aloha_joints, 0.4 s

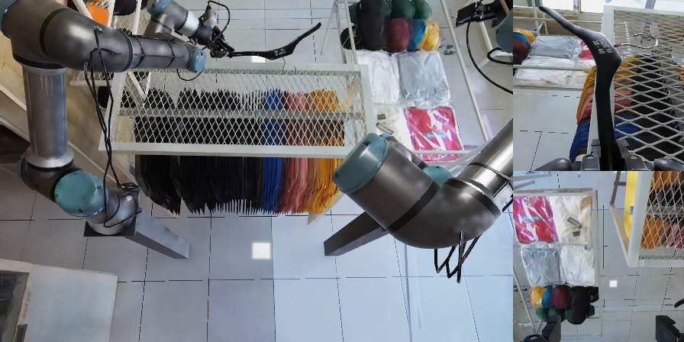R joints 44 -126 111 -95 -71 -41, 373 -551 692, 47 -1 -88, 2 100 0, 87. L joints 59 -53 101 -164 -127 -132, 586 96 344, -1 -69 -72, -100 -3 5, 18. Camera -259 17 1338, 35 -1 -94, -2 -100 0
[1.030, -0.926, 1.768, -2.862, -2.215, -2.310, 0.20, 0.766, -2.199, 1.931, -1.657, -1.236, -0.721, 1.00]

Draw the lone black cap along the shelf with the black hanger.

[1.111, -0.913, 1.746, -3.030, -2.004, -2.722, 0.00, 0.766, -2.199, 1.931, -1.657, -1.236, -0.721, 1.00]
